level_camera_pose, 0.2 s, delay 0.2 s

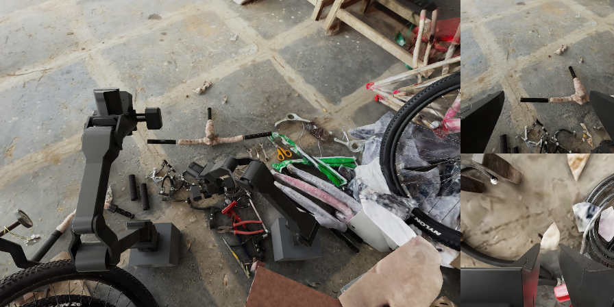R -68 1070 347, 0 100 0, 96 0 28, 16. L -295 633 469, -4 63 77, 100 1 5, 86. Camera 1119, 1 89 46, 100 -1 0
R483767337500600500596500528016 L426658367496563577600501505086

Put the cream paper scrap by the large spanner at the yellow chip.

R478770354500600500600500493013
